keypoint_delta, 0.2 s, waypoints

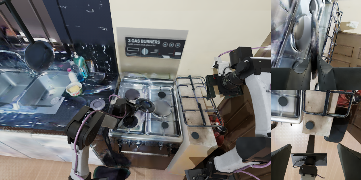R 373 515 418, -3 90 43, 100 1 6, 87. L -1 753 541, 48 39 79, 33 -91 24, 9. Camera 821, -2 74 68, 100 3 0

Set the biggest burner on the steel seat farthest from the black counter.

R500500500500500500500500500 L563482539511495493517481500
